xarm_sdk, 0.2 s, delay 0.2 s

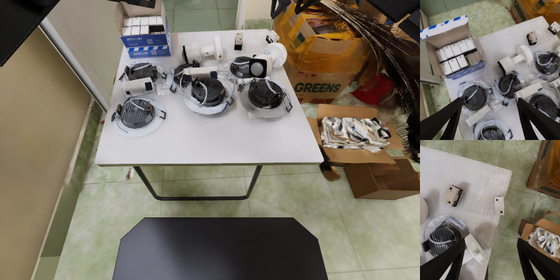R 722 -161 121, 32 11 -94, 32 -95 0, 65. L 603 163 200, 61 -22 -76, -33 -94 0, 70. Base. Camera 217 25 360, 50 0 -87, 0 -100 0
right.set_servo_cartesian([721.8, -161.2, 120.9, -179.8, -19.8, 18.4])
right.set_gripper_position(552)
left.set_servo_cartesian([603.3, 163.5, 199.8, 179.6, -40.2, -19.1])
left.set_gripper_position(593)
base.move(0.0, 0.0, 0.0)

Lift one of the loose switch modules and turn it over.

right.set_servo_cartesian([721.8, -161.2, 120.7, -179.8, -19.8, 18.4])
right.set_gripper_position(561)
left.set_servo_cartesian([603.4, 163.6, 200.0, 179.6, -40.2, -19.1])
left.set_gripper_position(597)
base.move(18.8, -1.1, 0.0)
